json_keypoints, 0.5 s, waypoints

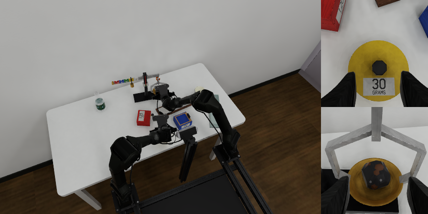R 512 -118 91, 87 -15 -47, -16 -99 0, 50. L 230 -6 122, 56 -19 -80, -29 -96 3, 39. Camera -316 243 1181, 53 -23 -81, -40 -92 0
{"right": {"points": [406.9, -99.9, 147.1, 517.5, -82.9, 91.2, 505.9, -152.1, 91.3]}, "left": {"points": [162.2, 17.0, 218.7, 221.0, -34.5, 122.9, 238.2, 22.0, 121.4]}}

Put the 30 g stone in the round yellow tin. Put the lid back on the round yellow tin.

{"right": {"points": [406.8, -101.1, 147.9, 517.0, -83.6, 91.5, 505.4, -152.9, 91.1]}, "left": {"points": [157.8, 12.3, 207.9, 215.4, -37.1, 110.2, 233.3, 20.5, 110.1]}}
